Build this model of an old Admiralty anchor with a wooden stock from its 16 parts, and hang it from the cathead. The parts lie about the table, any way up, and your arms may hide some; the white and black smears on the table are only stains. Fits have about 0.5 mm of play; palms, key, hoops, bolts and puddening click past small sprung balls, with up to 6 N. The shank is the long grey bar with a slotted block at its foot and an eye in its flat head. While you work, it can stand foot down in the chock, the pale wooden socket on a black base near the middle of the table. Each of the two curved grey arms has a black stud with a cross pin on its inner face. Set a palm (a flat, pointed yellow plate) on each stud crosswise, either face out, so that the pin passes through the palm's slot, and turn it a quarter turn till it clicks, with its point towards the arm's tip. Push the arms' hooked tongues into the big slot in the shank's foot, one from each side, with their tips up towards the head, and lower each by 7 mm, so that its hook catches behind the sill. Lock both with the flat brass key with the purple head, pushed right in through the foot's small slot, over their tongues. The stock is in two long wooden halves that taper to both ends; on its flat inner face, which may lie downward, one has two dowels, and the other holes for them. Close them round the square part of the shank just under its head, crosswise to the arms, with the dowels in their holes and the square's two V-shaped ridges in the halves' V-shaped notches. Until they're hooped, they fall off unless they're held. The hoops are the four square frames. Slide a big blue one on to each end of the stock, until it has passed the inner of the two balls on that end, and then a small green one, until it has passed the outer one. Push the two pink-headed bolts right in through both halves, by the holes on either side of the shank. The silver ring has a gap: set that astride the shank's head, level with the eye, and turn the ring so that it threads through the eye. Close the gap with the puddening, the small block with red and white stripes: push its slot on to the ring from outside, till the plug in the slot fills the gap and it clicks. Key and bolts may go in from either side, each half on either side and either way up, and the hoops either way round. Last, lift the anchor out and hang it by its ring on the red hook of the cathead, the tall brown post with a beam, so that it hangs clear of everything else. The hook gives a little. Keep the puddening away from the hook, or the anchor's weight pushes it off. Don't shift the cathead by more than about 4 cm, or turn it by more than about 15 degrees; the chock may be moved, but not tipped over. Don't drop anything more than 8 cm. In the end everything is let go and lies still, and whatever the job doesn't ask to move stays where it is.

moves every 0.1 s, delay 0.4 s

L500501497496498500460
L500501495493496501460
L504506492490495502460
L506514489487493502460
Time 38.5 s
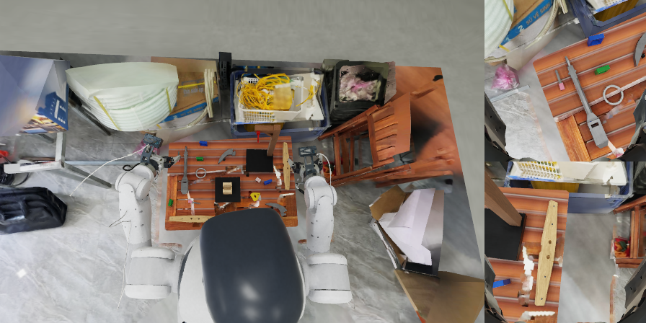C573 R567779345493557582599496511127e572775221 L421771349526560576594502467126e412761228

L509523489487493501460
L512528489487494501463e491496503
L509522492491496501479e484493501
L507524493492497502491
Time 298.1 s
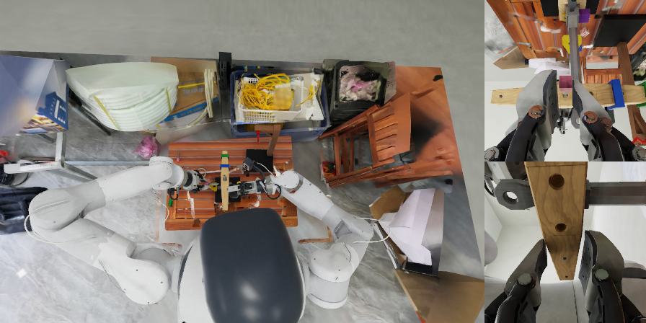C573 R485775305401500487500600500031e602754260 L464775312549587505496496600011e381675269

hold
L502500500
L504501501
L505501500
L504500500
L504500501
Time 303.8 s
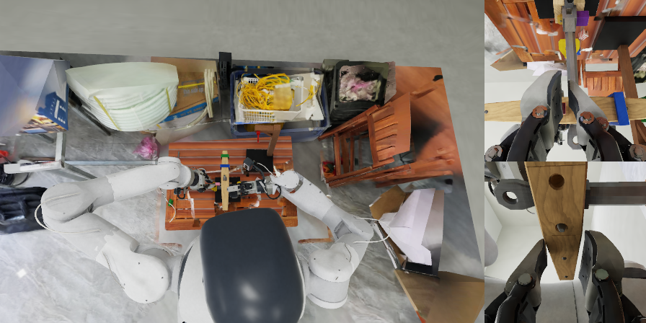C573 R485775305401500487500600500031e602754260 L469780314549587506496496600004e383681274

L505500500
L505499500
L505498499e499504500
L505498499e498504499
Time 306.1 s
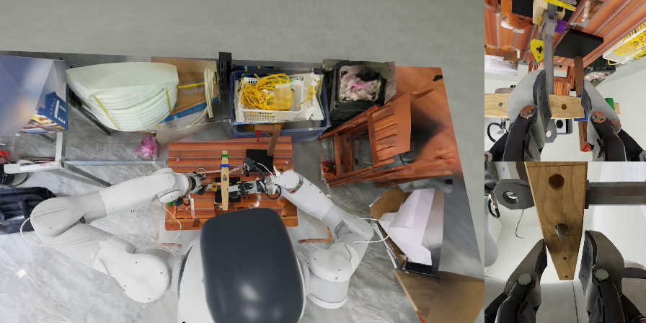C573 R485775305401500487500600500031e602754260 L463779315541587526452496588029e376686265

L485515510499490501500e497517496
L481519515499486500500
L483517513499488500500
L483517513500488500500
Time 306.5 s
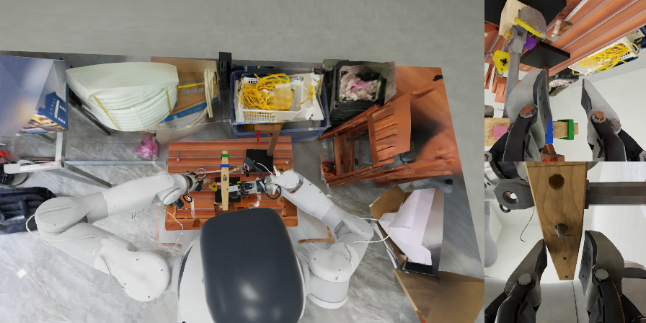C573 R485775305401500487500600500031e602754260 L456786320534588535432497573029e376690265

L480519517500486500500
L480520515499488501500e500519499
L480519516500488501500e500522497
L478521517499486499500
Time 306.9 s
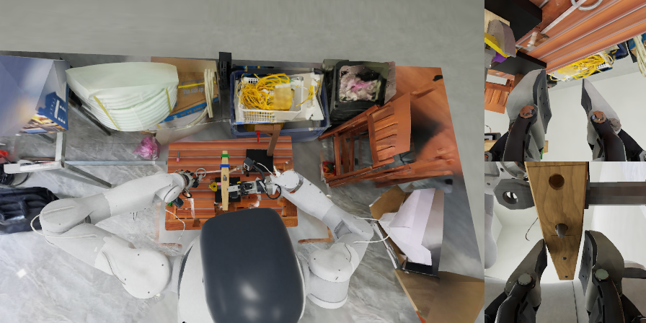C573 R485775305401500487500600500031e602754260 L449793326527588539420497561029e376695265

L479520516499487500500
L478519517500487501500
L478520517500487500500e502525496
L478519516499487499500
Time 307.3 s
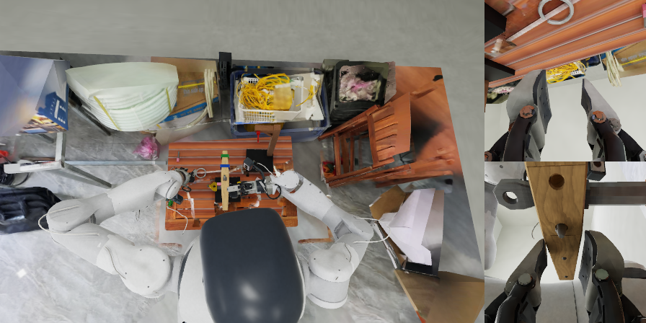C573 R485775305401500487500600500031e602754260 L440801332519588543411497545029e376701266

L479518515499487500500
L482515515500489500500
L485513512500491500500
L487511509499492500500
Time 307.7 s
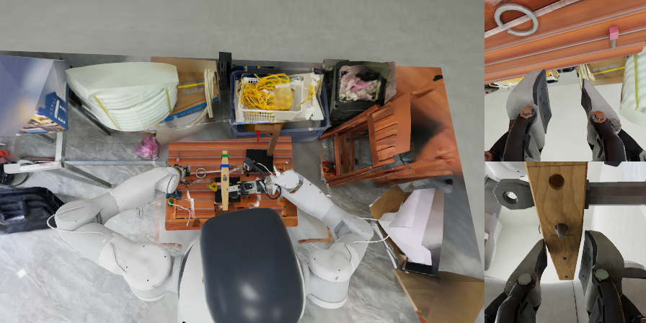C573 R485775305401500487500600500031e602754260 L431809340510588546404497528029e377708266

L492507506499494499500
L494505505500495499500
L494505505500495500500e503514494
L495505504500496500500e503515494
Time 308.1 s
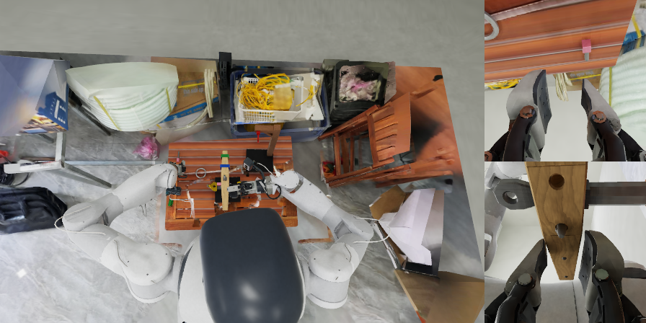C573 R485775305401500487500600500031e602754260 L424815345503588547401497513029e379715265

L496504503500496499500
L496504503499497500500
L496503504499497500500
L496503504500497500500e504514494
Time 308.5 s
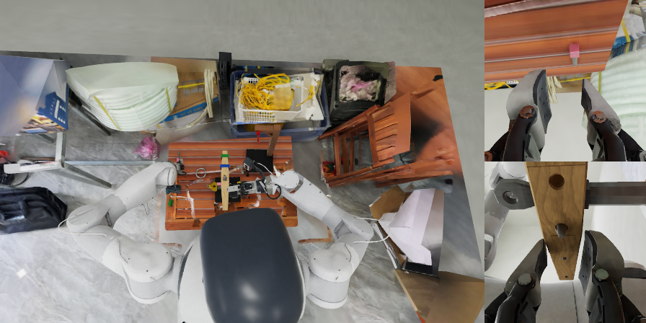C573 R485775305401500487500600500031e602754260 L421817347500588547400497507029e380719264

L498501504e503515491
hold
hold
hold
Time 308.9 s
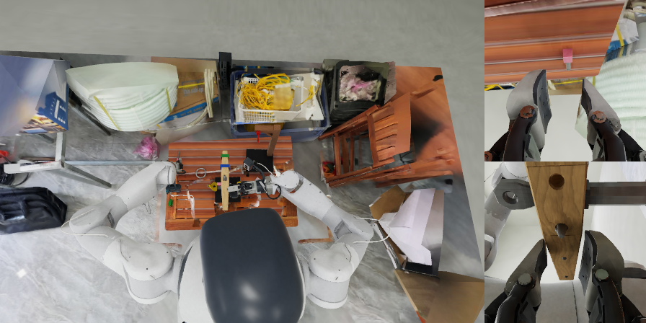C573 R485775305401500487500600500031e602754260 L418819349498589546400496503029e381722264

hold
hold
hold
hold
